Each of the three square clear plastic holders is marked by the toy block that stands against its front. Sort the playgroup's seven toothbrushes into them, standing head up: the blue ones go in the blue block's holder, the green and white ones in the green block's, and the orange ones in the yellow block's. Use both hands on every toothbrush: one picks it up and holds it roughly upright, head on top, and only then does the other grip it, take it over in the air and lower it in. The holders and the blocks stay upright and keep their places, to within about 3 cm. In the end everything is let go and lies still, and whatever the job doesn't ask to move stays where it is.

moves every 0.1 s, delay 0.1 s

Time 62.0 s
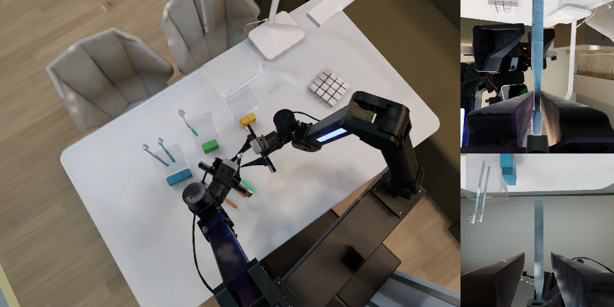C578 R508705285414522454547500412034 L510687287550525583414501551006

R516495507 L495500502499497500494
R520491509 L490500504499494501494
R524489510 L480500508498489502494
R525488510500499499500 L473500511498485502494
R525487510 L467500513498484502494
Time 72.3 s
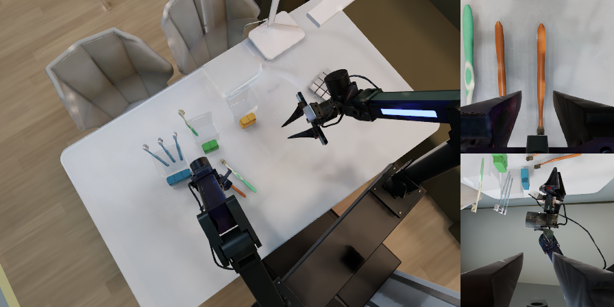C578 R543687305413531461540499409036 L493747262514599490441501419034

L503498494497499498500
L503498495498499498500
L503499495498500498500
L503499495
L503499495
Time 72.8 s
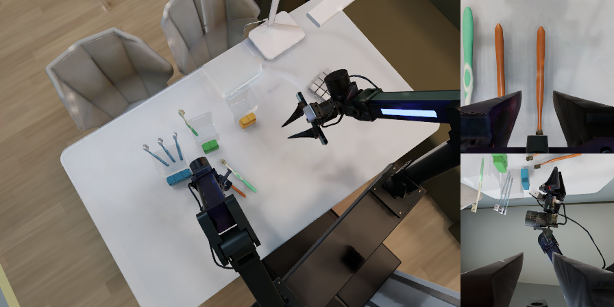C578 R543687305413531461540499409036 L494747261515598489441500419034

L503499494
L502499495
L502499496
L502499496
L502499496
L502499496
L502499496
L502499496
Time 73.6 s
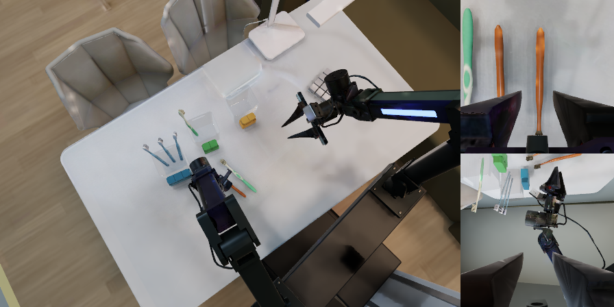C578 R543687305413531461540499409036 L494747261516598489442500419034

L501499497
hold
hold
hold
hold
